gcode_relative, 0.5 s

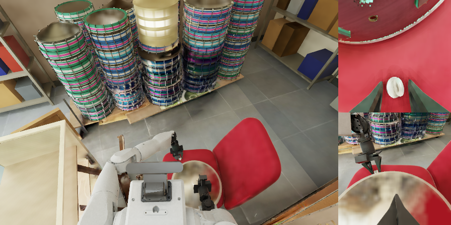R 330 -213 655, 93 8 -37, 9 -100 1, 0. L 549 -99 464, -40 -27 -88, -17 96 -22, 36. Camera -75 -58 1763, 65 3 -76, 1 -100 -3

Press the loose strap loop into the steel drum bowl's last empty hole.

T2 G91 G1 X4.1 Y10.4 Z18.5 A1.8 B0.4 C12.9 S36.6
